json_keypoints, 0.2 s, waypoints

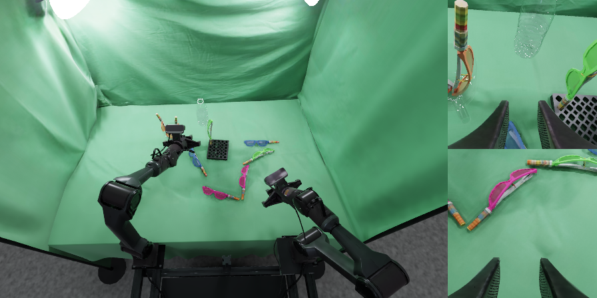R 192 -202 141, 52 26 -81, 51 -86 5, 29. L 454 147 131, 79 -22 -57, -15 -97 17, 28. Camera -170 -18 1026, 53 0 -85, -2 -100 -2
{"right": {"points": [129.8, -233.1, 238.7, 179.7, -181.2, 139.6, 204.6, -223.0, 142.3]}, "left": {"points": [358.5, 173.8, 199.1, 450.3, 124.3, 135.1, 457.3, 170.6, 127.0]}}

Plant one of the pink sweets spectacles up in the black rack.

{"right": {"points": [145.3, -209.0, 242.4, 181.4, -160.7, 135.9, 210.2, -198.6, 139.2]}, "left": {"points": [373.2, 209.5, 228.7, 464.8, 161.3, 163.4, 469.6, 208.3, 153.3]}}
